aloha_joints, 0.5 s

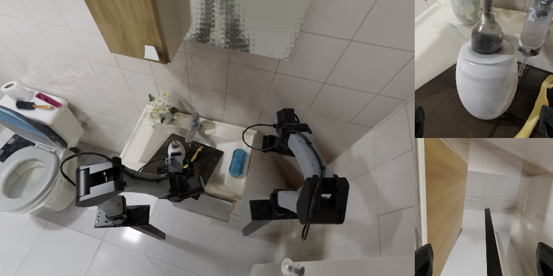R joints -2 69 46 -55 2 9, 225 -324 102, 21 -4 -98, -20 -98 0, 84. L joints -78 95 38 -24 -63 -76, 200 95 75, 88 11 -45, 11 -99 -4, 98. Camera -170 -29 965, 47 -1 -88, -4 -100 -1
[-1.357, 1.654, 0.665, -0.411, -1.096, -1.333, 0.99, -0.035, 1.210, 0.808, -0.962, 0.034, 0.163, 0.85]

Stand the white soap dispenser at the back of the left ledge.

[-1.142, 1.779, 0.554, 0.197, -1.000, -0.901, 1.00, -0.035, 1.210, 0.808, -0.962, 0.034, 0.163, 0.86]
